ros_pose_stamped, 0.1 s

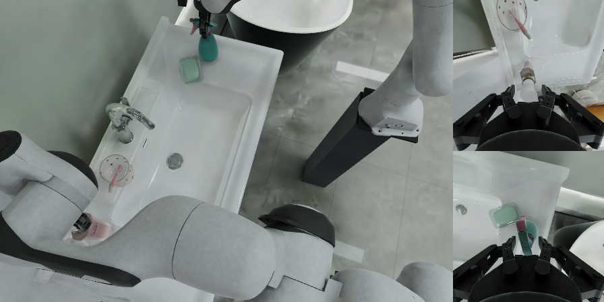R 671 -412 123, 4 1 -100, 17 -99 0, 53. L 772 332 218, 2 24 -97, -99 13 1, 64. Camera 380 313 963, 10 -33 -94, -96 -28 0
right_pose: {position: {x: 0.6713, y: -0.4116, z: 0.1225}, orientation: {x: -0.996, y: -0.085, z: -0.022, w: 0.001}}
right_gripper: {position: 0.0528}
left_pose: {position: {x: 0.7724, y: 0.3321, z: 0.2175}, orientation: {x: -0.654, y: 0.747, z: 0.083, w: 0.088}}
left_gripper: {position: 0.0638}

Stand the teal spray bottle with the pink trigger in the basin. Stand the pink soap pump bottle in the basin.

right_pose: {position: {x: 0.6718, y: -0.4110, z: 0.1234}, orientation: {x: -0.996, y: -0.085, z: -0.023, w: 0.001}}
right_gripper: {position: 0.0118}
left_pose: {position: {x: 0.7740, y: 0.3383, z: 0.1892}, orientation: {x: -0.655, y: 0.746, z: 0.079, w: 0.088}}
left_gripper: {position: 0.0640}
